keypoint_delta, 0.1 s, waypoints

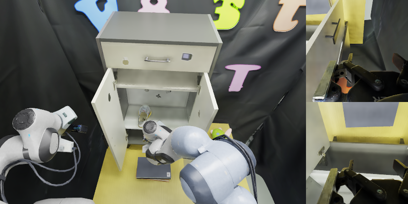R 17 974 578, 9 94 33, -100 7 5, 88. L -388 701 480, 3 88 48, -100 0 5, 87. Camera 1354, 0 72 70, 100 0 0

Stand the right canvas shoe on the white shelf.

R532513441487508502477491505
